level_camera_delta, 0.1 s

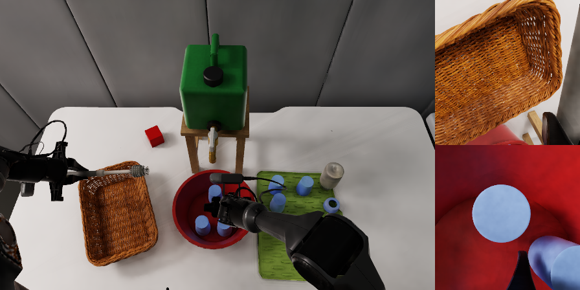R 21 848 335, 2 90 43, 100 -1 -2, 55. L -372 728 378, 40 86 31, -2 -33 94, 14. Camera 896, -2 84 54, 100 2 0

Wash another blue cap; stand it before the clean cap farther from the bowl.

R502503500499500501460 L500500500500500500486
